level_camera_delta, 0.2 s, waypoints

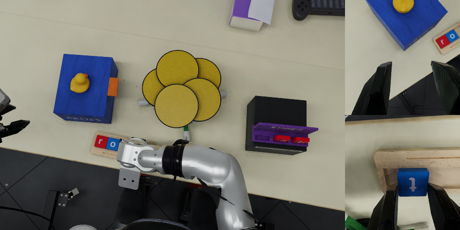R -84 821 106, 4 99 17, -98 0 21, 31. L -331 635 154, 36 84 41, 74 1 -68, 44. Camera 846, 0 97 24, 100 0 0

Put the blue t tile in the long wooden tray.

R499501501500500501489 L500500500500500500501
